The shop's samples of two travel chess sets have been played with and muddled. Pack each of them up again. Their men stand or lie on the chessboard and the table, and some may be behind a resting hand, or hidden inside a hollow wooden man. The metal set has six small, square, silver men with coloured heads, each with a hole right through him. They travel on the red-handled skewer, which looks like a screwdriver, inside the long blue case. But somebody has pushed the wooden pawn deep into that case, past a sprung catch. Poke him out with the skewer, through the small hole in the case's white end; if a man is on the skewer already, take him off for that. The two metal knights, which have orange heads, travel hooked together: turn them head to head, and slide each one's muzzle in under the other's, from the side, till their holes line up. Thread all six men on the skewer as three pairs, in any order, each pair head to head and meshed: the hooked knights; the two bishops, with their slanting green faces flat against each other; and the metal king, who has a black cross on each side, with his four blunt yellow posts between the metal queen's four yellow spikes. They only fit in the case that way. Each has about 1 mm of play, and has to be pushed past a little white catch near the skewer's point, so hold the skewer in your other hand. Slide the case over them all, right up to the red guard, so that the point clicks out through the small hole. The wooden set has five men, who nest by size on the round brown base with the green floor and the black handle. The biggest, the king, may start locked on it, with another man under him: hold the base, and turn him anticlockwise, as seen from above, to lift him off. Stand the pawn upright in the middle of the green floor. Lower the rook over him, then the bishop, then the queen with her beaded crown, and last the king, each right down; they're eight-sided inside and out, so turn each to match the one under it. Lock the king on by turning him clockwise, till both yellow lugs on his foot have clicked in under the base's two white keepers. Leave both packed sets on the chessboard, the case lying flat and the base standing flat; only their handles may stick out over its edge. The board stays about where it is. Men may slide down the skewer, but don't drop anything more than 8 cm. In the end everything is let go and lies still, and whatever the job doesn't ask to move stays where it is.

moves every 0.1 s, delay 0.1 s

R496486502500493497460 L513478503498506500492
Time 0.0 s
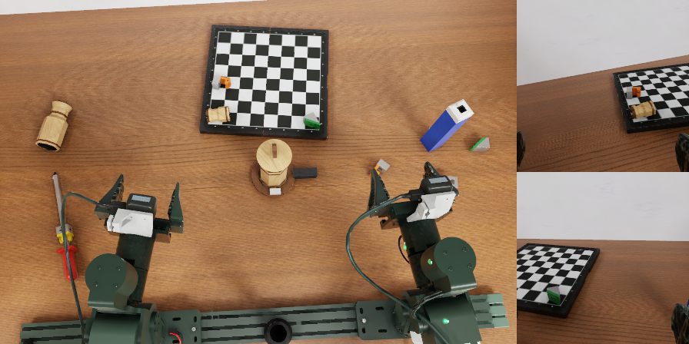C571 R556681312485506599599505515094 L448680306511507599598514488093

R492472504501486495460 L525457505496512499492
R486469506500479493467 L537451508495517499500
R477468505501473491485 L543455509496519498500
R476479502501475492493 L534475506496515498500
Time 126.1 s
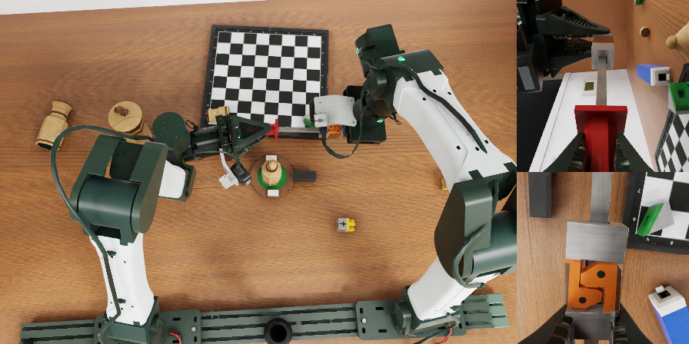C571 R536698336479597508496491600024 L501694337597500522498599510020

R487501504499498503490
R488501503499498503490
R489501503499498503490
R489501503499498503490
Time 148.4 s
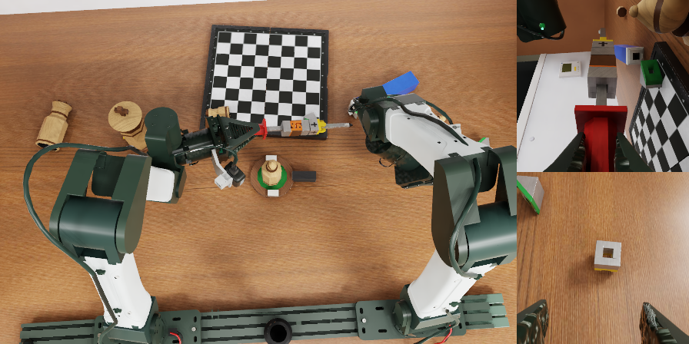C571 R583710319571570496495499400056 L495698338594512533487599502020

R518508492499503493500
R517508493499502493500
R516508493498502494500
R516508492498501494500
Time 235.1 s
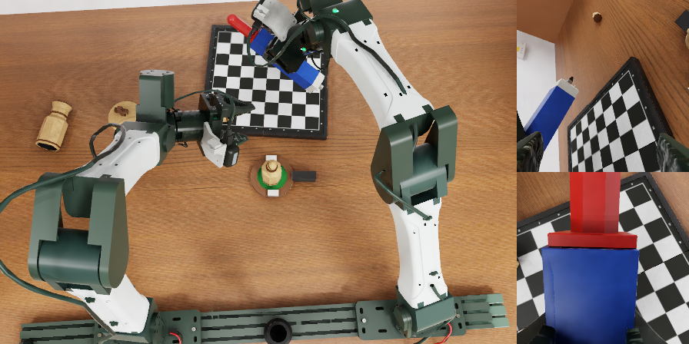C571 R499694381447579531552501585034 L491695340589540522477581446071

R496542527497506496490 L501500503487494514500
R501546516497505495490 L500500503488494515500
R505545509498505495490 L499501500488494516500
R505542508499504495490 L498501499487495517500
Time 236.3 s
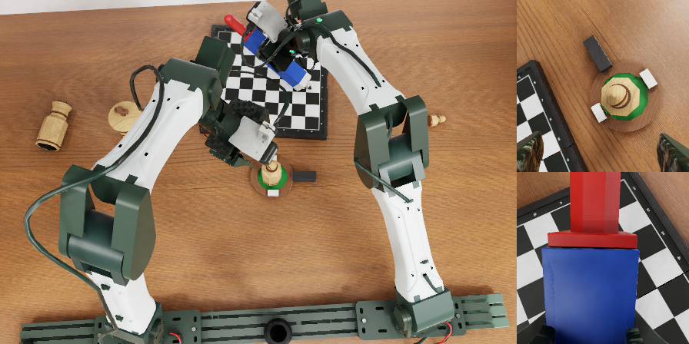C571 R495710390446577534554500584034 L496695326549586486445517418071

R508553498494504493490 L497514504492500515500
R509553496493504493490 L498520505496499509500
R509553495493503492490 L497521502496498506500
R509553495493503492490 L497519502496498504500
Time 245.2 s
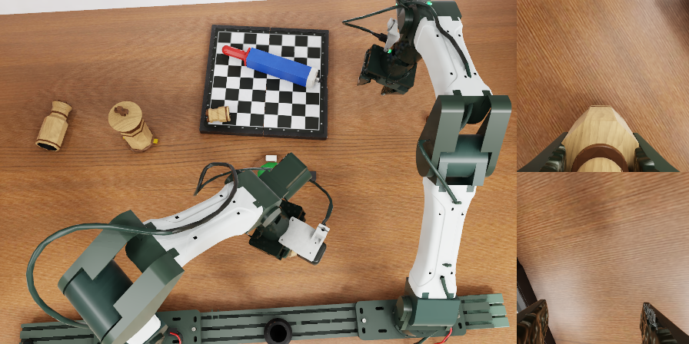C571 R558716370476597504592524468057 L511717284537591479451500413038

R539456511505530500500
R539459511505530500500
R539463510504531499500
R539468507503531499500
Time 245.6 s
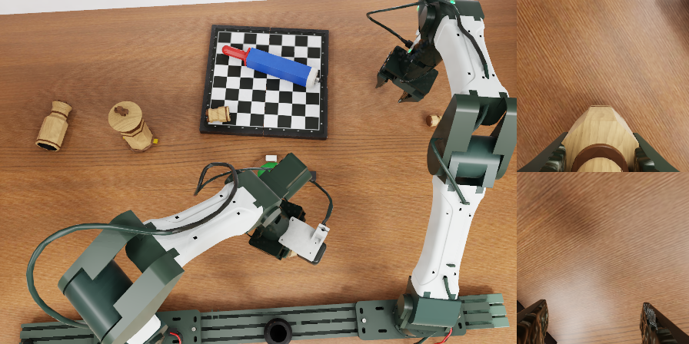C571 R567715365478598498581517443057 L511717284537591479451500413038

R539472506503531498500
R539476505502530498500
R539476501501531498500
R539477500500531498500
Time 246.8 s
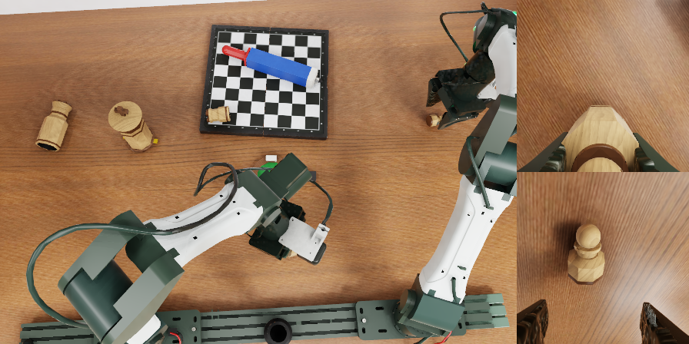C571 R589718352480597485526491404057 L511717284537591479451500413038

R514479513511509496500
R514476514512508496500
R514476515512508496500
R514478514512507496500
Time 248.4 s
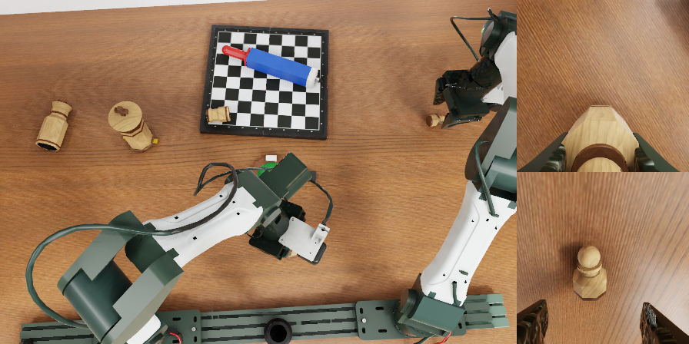C571 R592717354483598495516498401057 L511717284537591479451500413038

R500497503
hold
hold
hold
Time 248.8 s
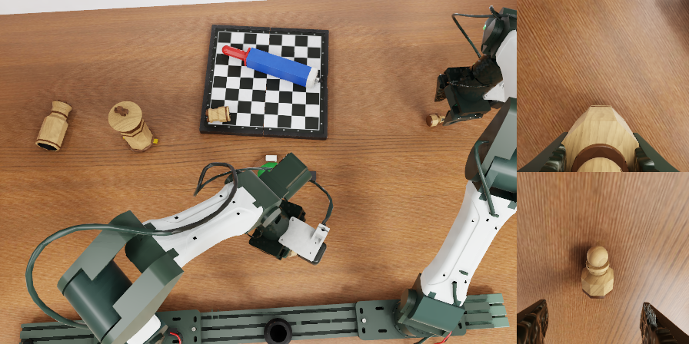C571 R593716355483599497516499401057 L511717284537591479451500413038

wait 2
L500500500500500500540
L500500500500500500540
L500500500500500500533
hold
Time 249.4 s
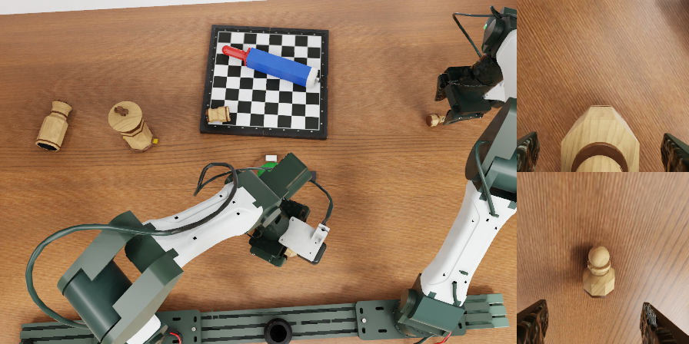C571 R593716355483599497516500401057 L511717284537591479451500413077

hold
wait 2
R497513499
R493526498500498501500
R491534494
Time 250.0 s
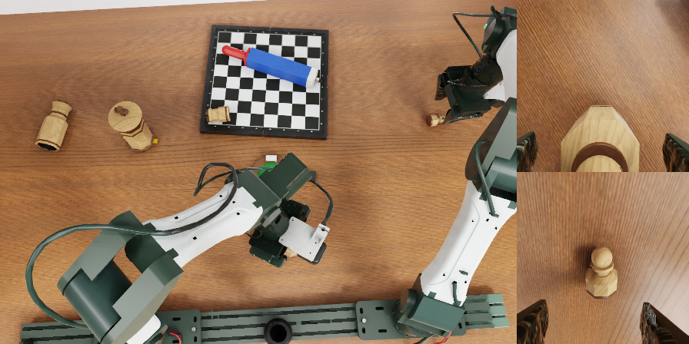C571 R593717357484599500516503401057 L511717284537591479451500413078

R489535489495499502500
R491525490496499501500
R492519491496499501500
R492516491495499501500
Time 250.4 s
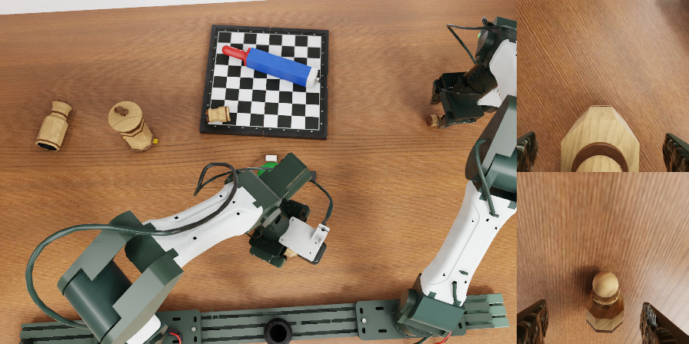C571 R593723356483599500516503401057 L511717284537591479451500413078

R492513492496499501500
R493513493496499501500
R492513492496499501500
R493511494496499501500
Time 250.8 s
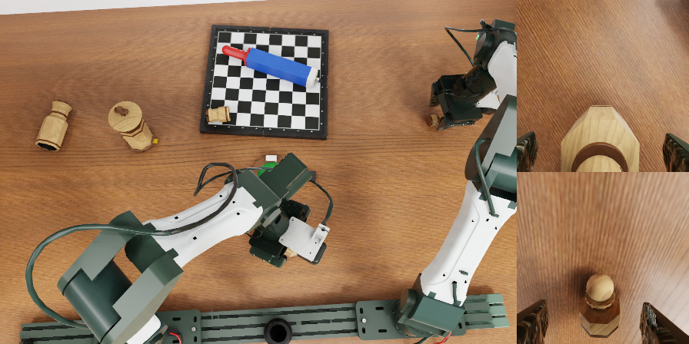C571 R592724355483599499517502401057 L511717284537591479451500413078

R496509495497500501500
R499507497498500500460
R500505497498500500460
R500503499499500500464
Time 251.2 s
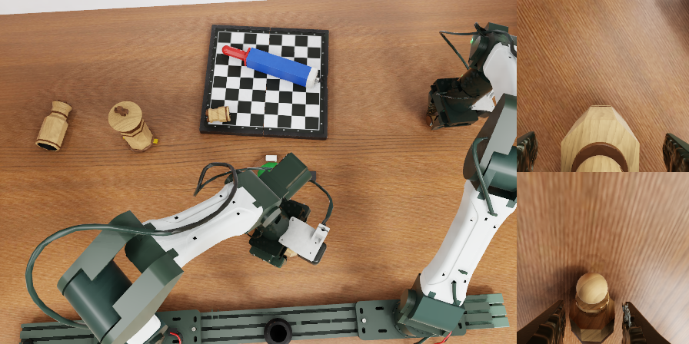C571 R591725354482598497517500402023 L511717284537591479451500413078

R500502499499500500477
R500502499499500500478
R500502500499500500478
R500502500
R500502501
R502486507504500499490 L503485507502500498500
R504470514508500498490 L505471514505500495500
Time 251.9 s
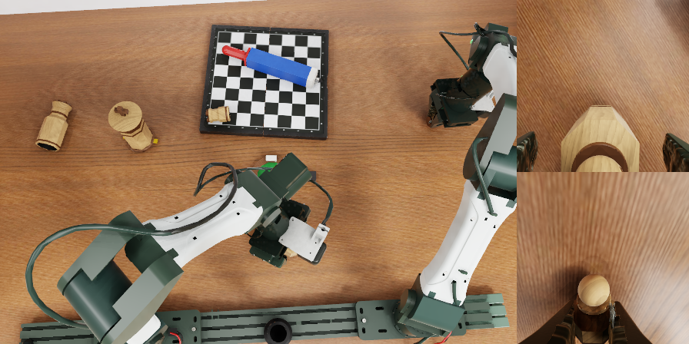C571 R591725354482598497517500402023 L512717284537591480451501413078

R498458514508502498490 L497458516505500495500
R493446514507503498490 L487454514504500497500
R479456513506507499490 L477460511502499499500
R469467516507510499490 L475466509501499499500
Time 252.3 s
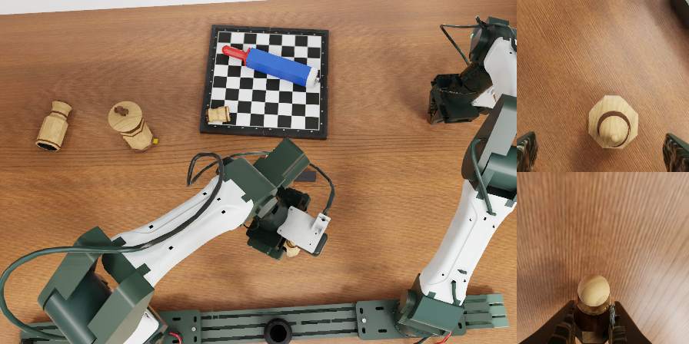C571 R588720355482598496516498401023 L509702287540590483452505412078

R462478513504513500490 L472470506500498500500
R470480508503512500490 L480479505
R470480509504514500490 L477488502500495500500
R469480512505515500490 L471495498499491502500
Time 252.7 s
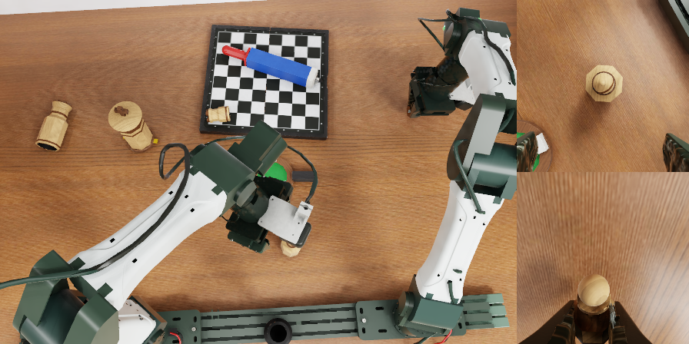C571 R576720358483598496507497400023 L502694288540590485456505410078

R462479515505516500490 L462499494497486503500
R471478512505513500490 L468506492496489504500
R471480511504514501490 L467509495495487505500
R469482512504515501490 L463510497494485507500
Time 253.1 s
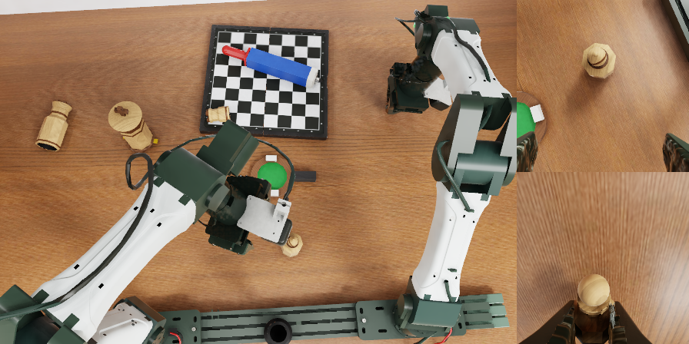C571 R565721361483599497496496400023 L494690288542590490466506406078

R464484514504517500490 L457509498494482507500
R472484512504512500490 L468509498495487506500
R478492512504511500490 L466510500495486506500
R483500514504511500490 L459512502493484507500
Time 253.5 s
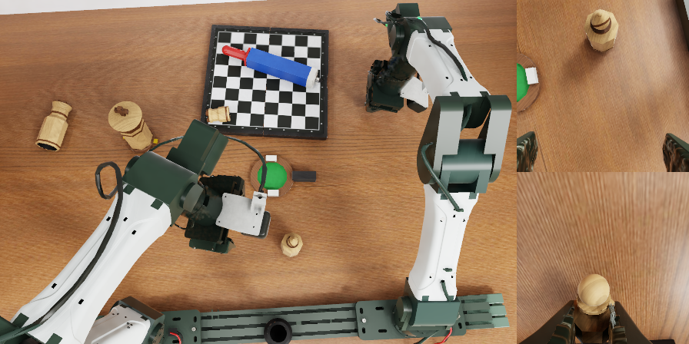C571 R554721362483599499485496401023 L484690289541591495481503402078

R487503513504510500490 L458512502493484507500
R490506508502507500490 L459509507495484506500
R496506505502504500490 L459507510496484506500
R501506502502503500490 L459505512497485506500
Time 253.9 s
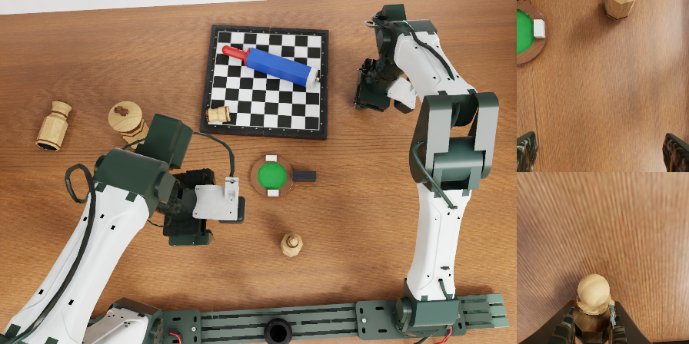C571 R550725366483599502478499402023 L471690293537593499502498400078

R502503500 L458505512497485506500
R502500498 L456505514496485506500
R502500498 L458506514496486506500
R502500498 L458507515496486505500
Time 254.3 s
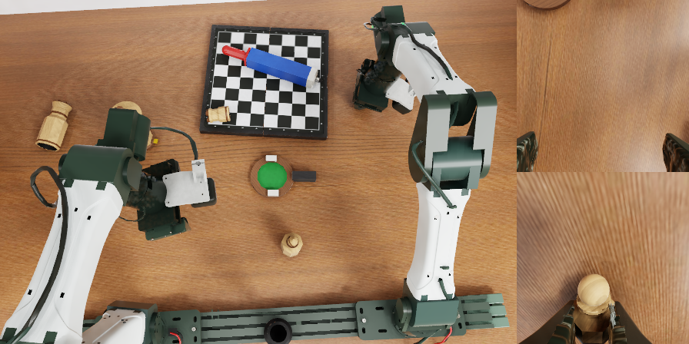C571 R550725366483598503477499403023 L458690297533594504521497402078

R502500498 L457506514496485505500
R502500498 L458505514496486505500
R502500498 L458506514495486505500
R502500498 L457506515495485505500
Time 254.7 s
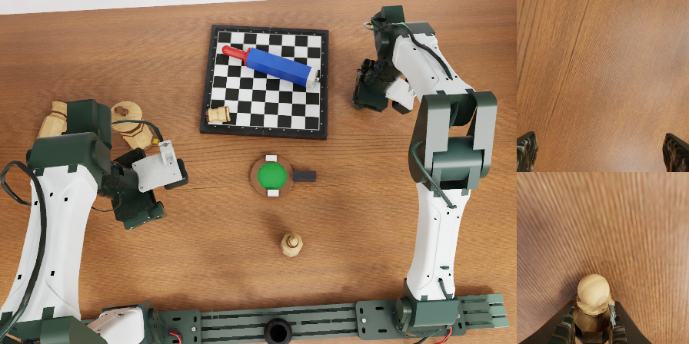C571 R550725366483598503477499403023 L446690303529595509539497408078

R502500498 L458507514495485505500
R502500498 L457507515495484505500
R502500498 L456507516495483504500
R502500498 L457507516494482504500
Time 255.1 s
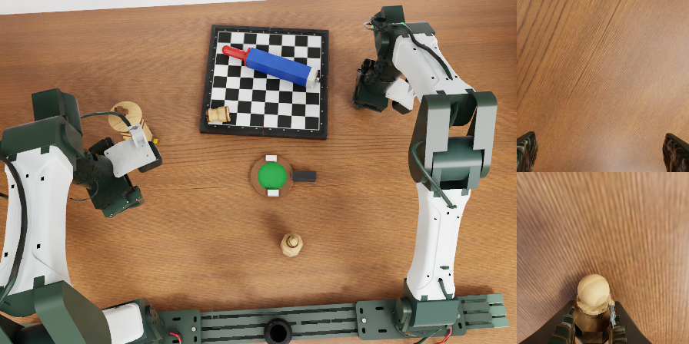C571 R550725366483598503477499403023 L434691308524597510553496416078

R502500498 L457508518495482504500
R502500498 L456508519495481504500
R502500498 L456509519495481504500
R502500498 L456511519494481503500
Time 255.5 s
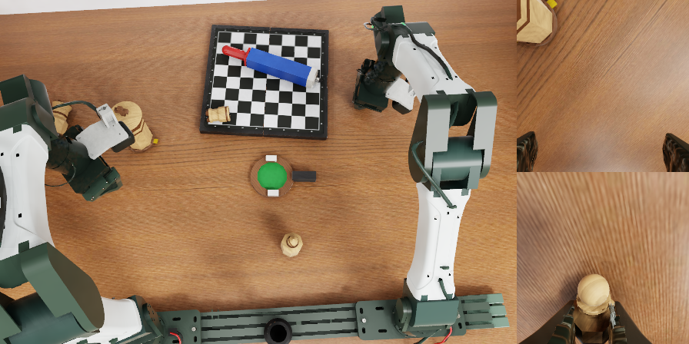C571 R550725366483598503477499403023 L421691316519597512568496427078

R502500498 L456512519494480503500
R502500498 L457513517494480503500
R502500498 L457514518494480503500
R502500498 L457515520494480503500
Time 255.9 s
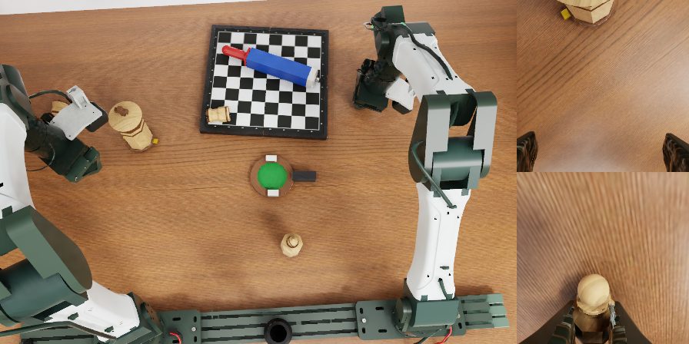C571 R550725366483598503477499403023 L409693323514598513580497440078

R502500498 L457516521494480503500
R502500498 L458517521494480502500
R502500498 L459516522494481502500
R502500498 L460516522494481502500
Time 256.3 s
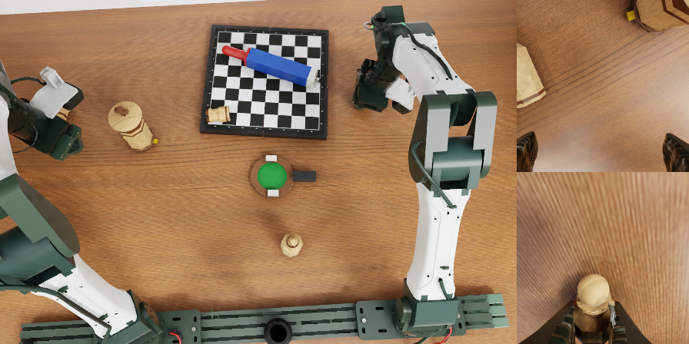C571 R550725366483598503477499403023 L397695334508599514590499455078

R502500498 L469515513494485502500
R502500498 L470517514494486502500
R502500498 L468518517494485502500
R502500498 L466520520494485502500
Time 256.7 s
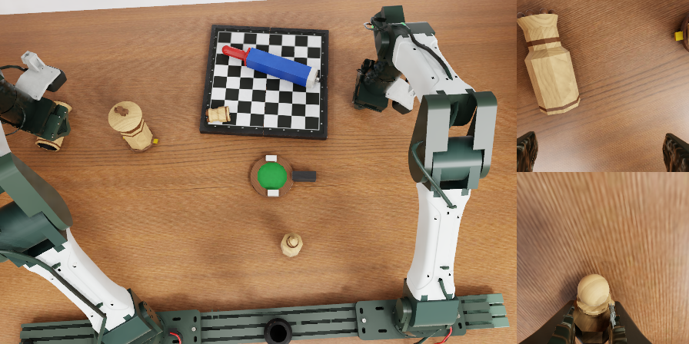C571 R550725366483598503477499403023 L389696343504599514594501467078

R502500498 L470521513494486501500
R502500498 L478526505494489501500
R502500498 L484528501494492500500
R502500498 L488530497494494500500
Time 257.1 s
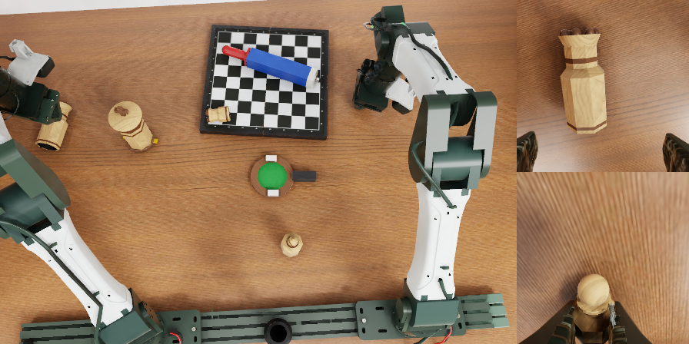C571 R550725366483598503477499403023 L384700348502599512597501477078

R502500498 L489530497495496500500
R502500498 L491528496495497500500
R502500498 L494530492493497499500
R502500498 L494532491492497498500
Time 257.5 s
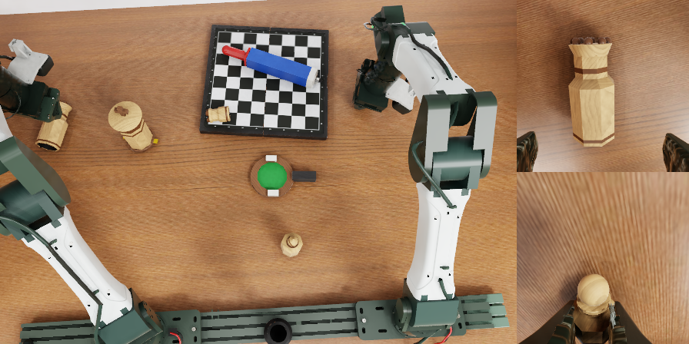C571 R550725366483598503477499403023 L383702350501599514598502478078

R502500498 L495533491492497498500
R502500498 L495533491492497498500
R502500498 L495530491493498499500
R502500498 L496527490493498499500
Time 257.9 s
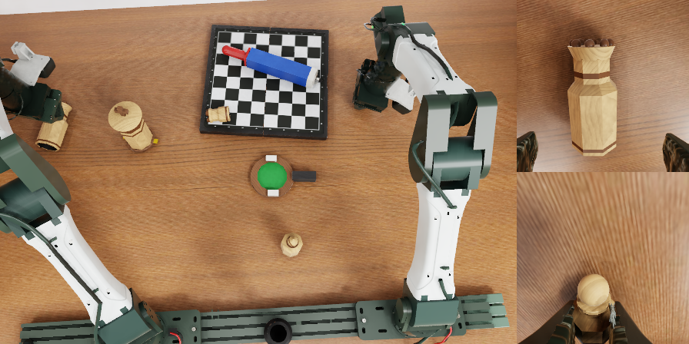C571 R550725366483598504477499403023 L382705351501599513598502480078

R502500498 L496526489493498499500
R502500498 L497524489493498498500
R502500498 L497524489492498498500
R502500498 L497524489492499498500
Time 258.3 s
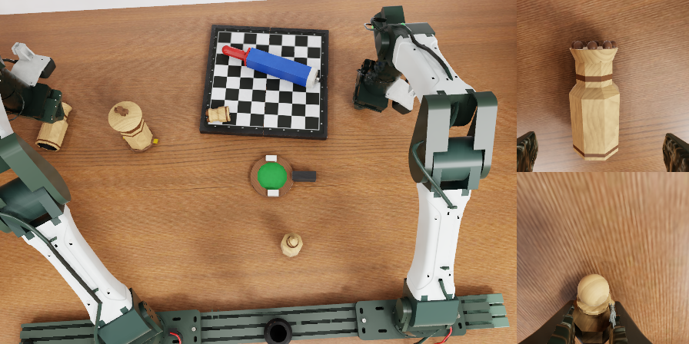C571 R550725366483598504477499403023 L382705351501599514598502480078

R502500498 L497523489493499499500
R502500498 L496517491495499499500
R502500498 L497509492496499499500
R502500498 L497505495
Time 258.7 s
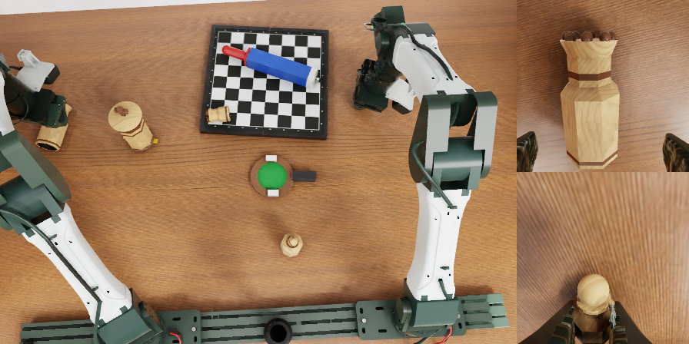C571 R550725366483598504477499403023 L382710349502600509598500480078

R502500498 L498503497
R502500498
R502500498 L500498501
R502500498 L500498500
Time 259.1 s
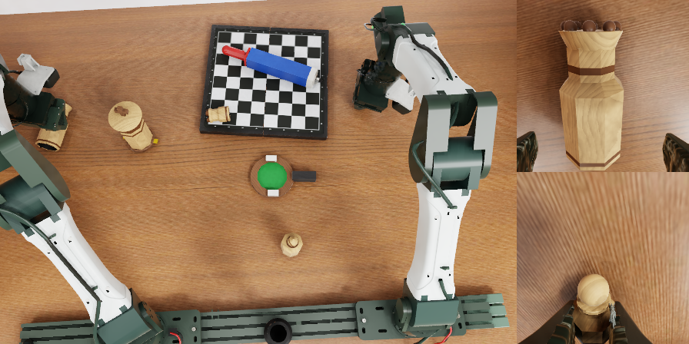C571 R550725366483598504477499403023 L382712348502600507598499481078

R502500498 L500498501
R502500498 L500498501
R502500498 L500498501
R502500498 L500498501
R502500498 L500498501
R502500498 L500498500
R502500498 L500498501
R502500498500500500540 L500498501
R502500498500500500540 L500498501
R502499498500500500531 L500498501
R502496501 L500498501
R502497501 L500498501
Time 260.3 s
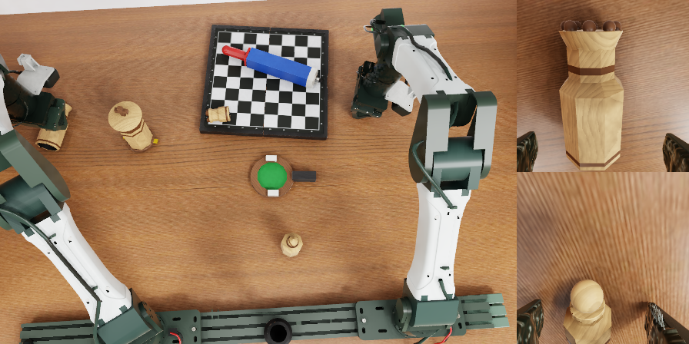C571 R550726365483598503477499403063 L382712348502600507598499481078

R502497501 L500498501
R501497501 L500498501
R501497501 L496508500502499500500
R501497500 L494516500
R500497500 L495522497501498499500
R500497500 L498520495
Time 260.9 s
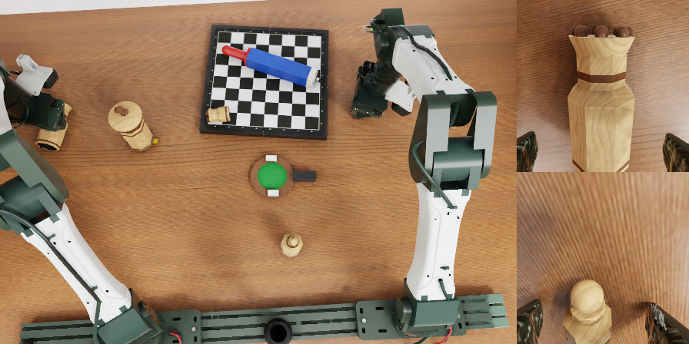C571 R550726365483598503477499403063 L379715349501600509598501482078

R500497500 L501515495
R500497500 L504514497
R500497501 L505515498
R500497501 L505517498
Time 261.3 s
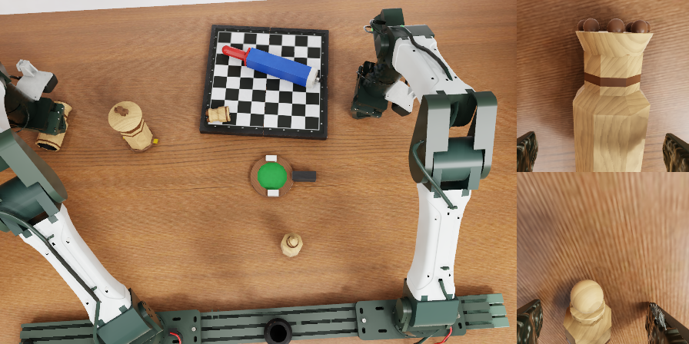C571 R550726365483598503477499403063 L378717349500600510599502483078

R500497501 L506517498
R500497501 L507519498499500497500
R500497501 L507520498498500497500
R501497501 L508519497498500497500
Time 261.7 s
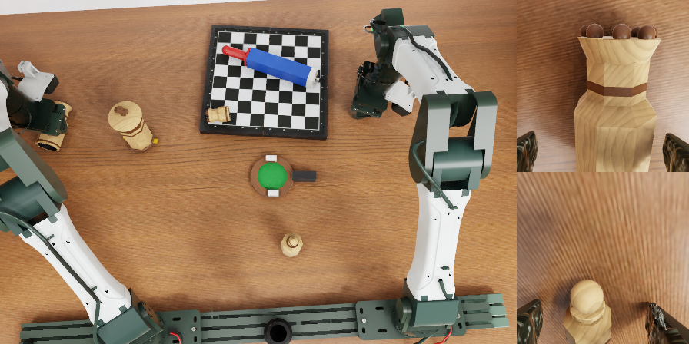C571 R550726365483598503477499403063 L378719349500599511599502483078

R500497501 L508516498498501497500
R500497501 L508516497497501497500
R500497501 L508514497497501497500
R500497501 L508514497497501497500
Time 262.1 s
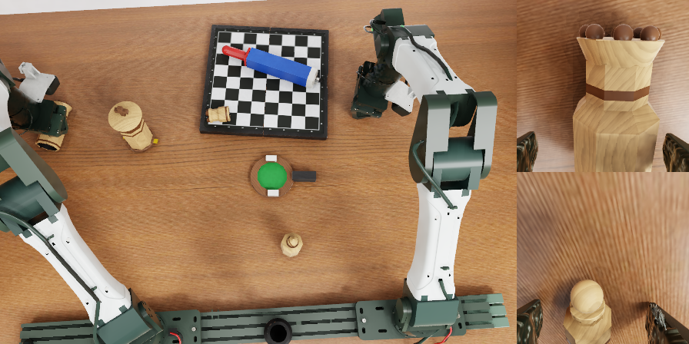C571 R550726365483598503477499403063 L378720349499599511599503483078

R500497501 L508514497498501497500
R500497502 L508514497498501497500
R500498501 L507513497498501497500
L505509498
L503504500
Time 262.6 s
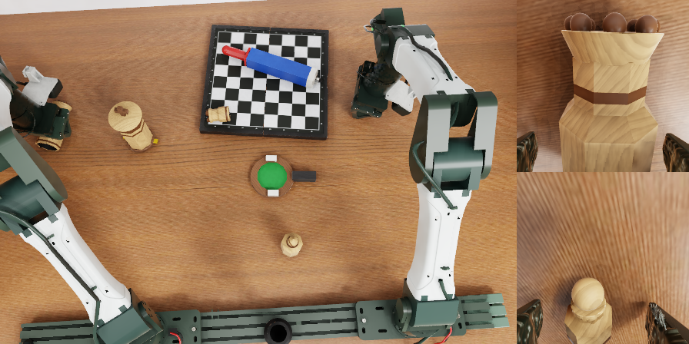C571 R550726365483598504477499403063 L379723348502600509599500483078

L501501501
hold
hold
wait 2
L500499501500500500460
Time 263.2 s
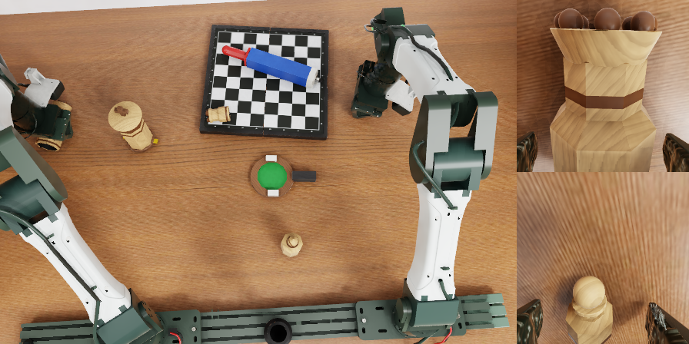C571 R550726365483598504477500403063 L380723348502600509599499483078

L500499501500500500460
L500499501500500500460
L500498501500500500460
L499498501500500500460
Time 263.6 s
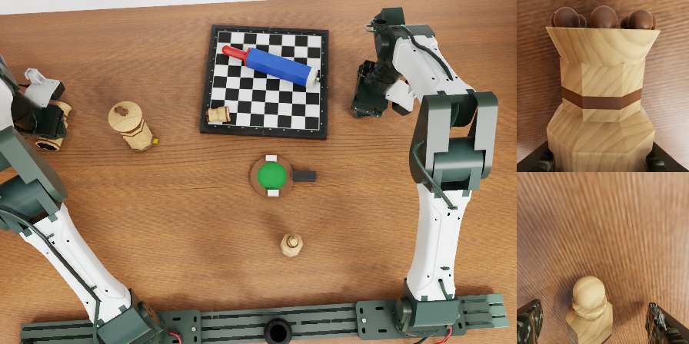C571 R550726365483598504477500403063 L380724348503600509599499483046

L499498501500500501460
L499498502
hold
R501483507503501500500 L496481505503500502490
R502467513507501500500 L493464511507500505490
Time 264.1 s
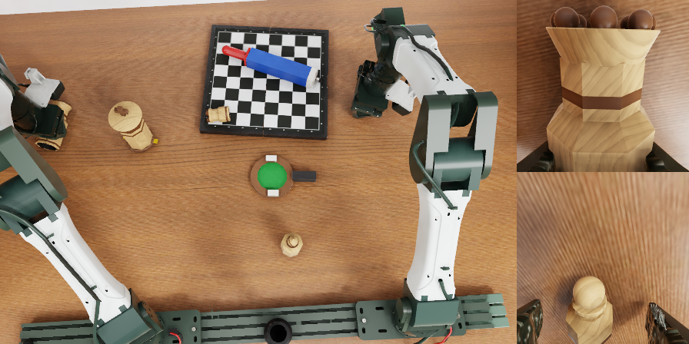C571 R550726365483598503477499403063 L380723348503600509599499483046

R503458512507500500500 L493453507507501505490
R506455508505500500500 L495447498505502504490
R510466502503500505492 L498457483504508503490
R514478499503500510493 L499468474505514504490
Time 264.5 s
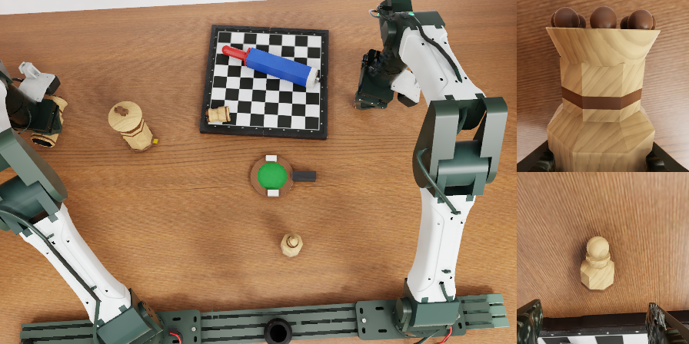C571 R551714366483598506477502403060 L380716348502600509598499482046

R513486498503500513500 L503480468502516503490
R511490495503499518500 L502489461501519502490
R507493494503497522500 L503492458501523502490
R506498496504497525500 L504491454501526502490
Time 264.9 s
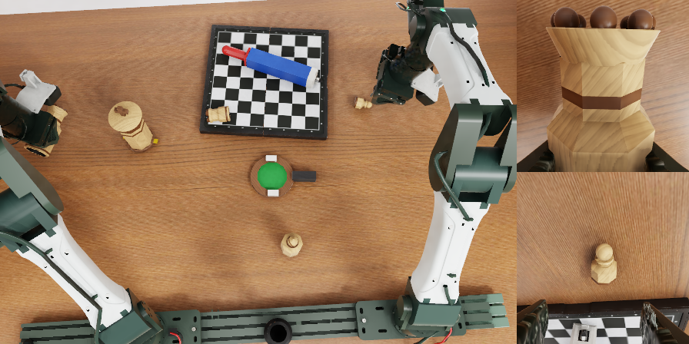C571 R558709365471595510475502403057 L382715337504600508594499466046

R505501497504497527500 L503490454502527502490
R498501497503497521500 L502489469502521502490
R486513501503497517500 L503491469502521502490
R477528503502497515500 L505493466502522502490
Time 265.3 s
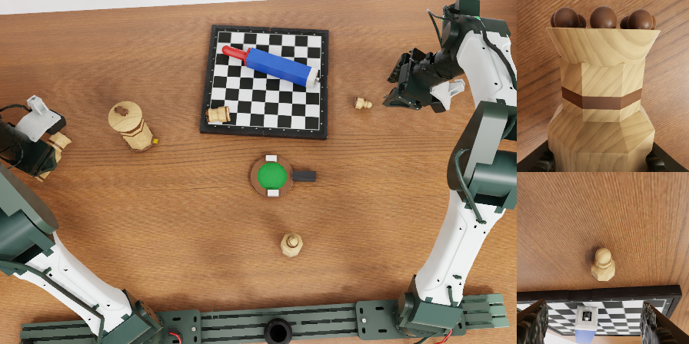C571 R562710365454587515475503403057 L383714326505600506585499447046

R477528499499498512500 L504492469502518502490
R482522496496498510500 L502488467503520503490
R487518496495499507500 L502487465504522503490
R490517497496499506500 L502488470503518503490
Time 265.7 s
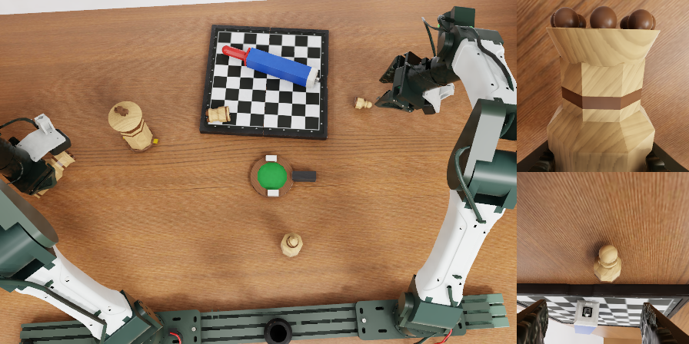C571 R559712365448584517476504403057 L385714315507600505574498432046

R491516497496499505500 L500498478503515503490
R492517497496499505500 L502508484503513502490
R492517497496499504500 L503512482501511501490
R493514497496499503500 L502506485501508501490
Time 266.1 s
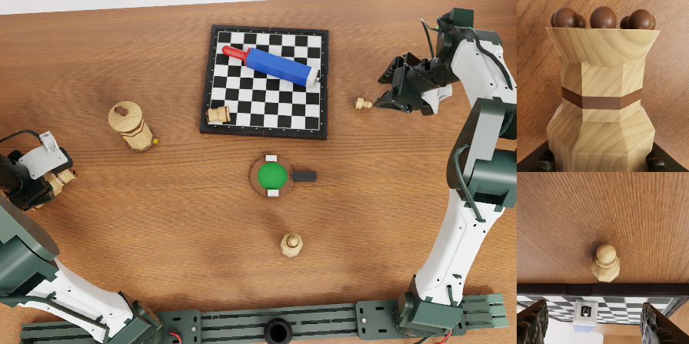C571 R558714365446583515476502403057 L384717310506600505564500424046

R495508498498500502500 L502504490501505501490
R497502499 L501504492501503500490
L502505492
L502507492
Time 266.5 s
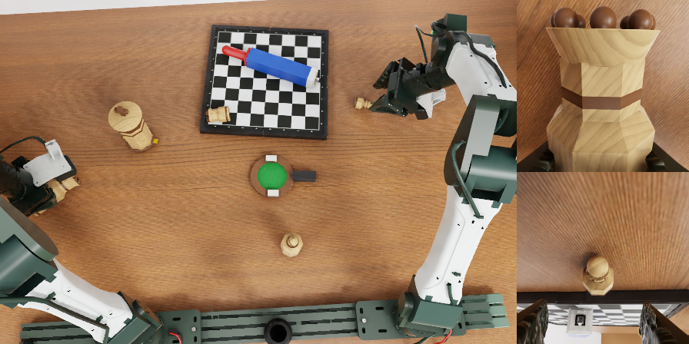C571 R556717364444582513477500403057 L384719310506600506562501421046

L503509492
L503510491499501498490
L503511491
L503510491
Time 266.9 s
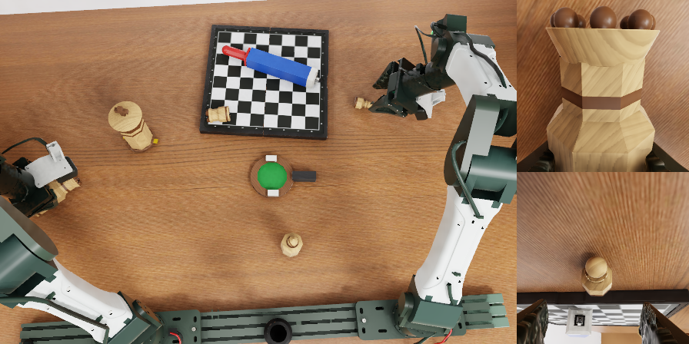C571 R556717364444582513477500403057 L384721309506600506561501421046

L503508492
L503506492
L503505492
L503505491
L503505491
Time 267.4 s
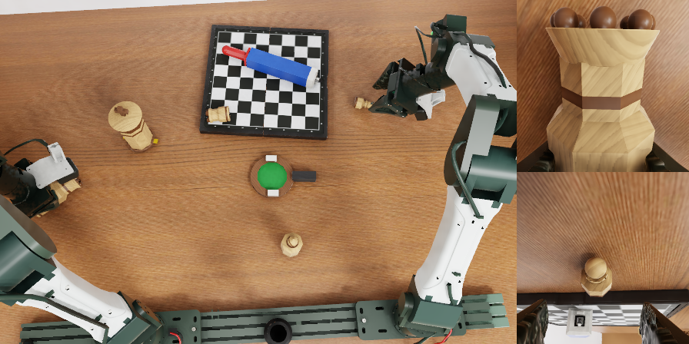C571 R556717364444582513476499403057 L385722309506600505561500421045

L502503494
L501500498
hold
hold
